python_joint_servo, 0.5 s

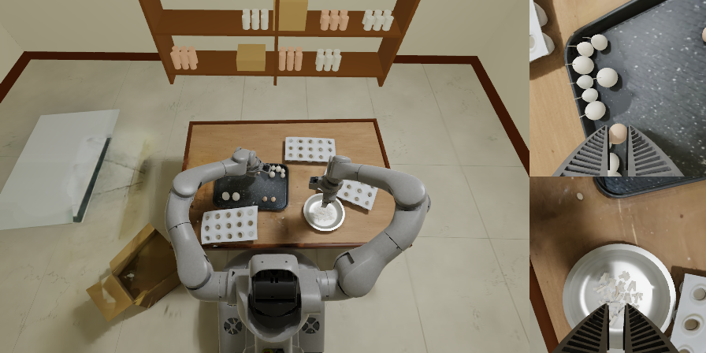R joints 82 -48 -145 -116 63 -53 38, 439 -263 122, -1 -1 -100, 97 -26 0, 19. L joints -47 27 117 -85 -24 31 -42, 660 64 71, 34 -12 -93, -88 32 -37, 22. Camera -145 17 1382, 51 1 -86, -1 -100 -1
right.servo_j([1.436, -0.830, -2.531, -2.021, 1.106, -0.918, 0.658])
right.gripper.move(0.019)
left.servo_j([-0.828, 0.476, 2.042, -1.483, -0.419, 0.549, -0.726])
left.gripper.move(0.022)

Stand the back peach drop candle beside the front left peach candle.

right.gripper.move(0.020)
left.servo_j([-0.901, 0.668, 2.114, -1.757, -0.291, 0.408, -0.706])
left.gripper.move(0.016)
